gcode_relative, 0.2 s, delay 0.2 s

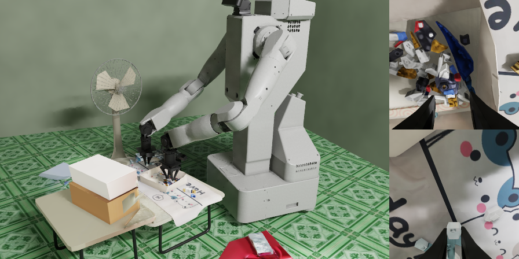R 568 -183 39, 0 0 -100, 100 1 0, 15. L 499 63 54, -1 1 -100, -44 90 1, 37. Camera 958 1705 940, -32 -88 -34, -94 34 0

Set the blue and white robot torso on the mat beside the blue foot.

T1 G91 G1 X0.3 Y0.3 Z-0.8 A0.0 B0.0 C0.0 S11.1
T2 G91 G1 X1.0 Y-0.9 Z0.5 A0.0 B0.1 C0.1 S38.5
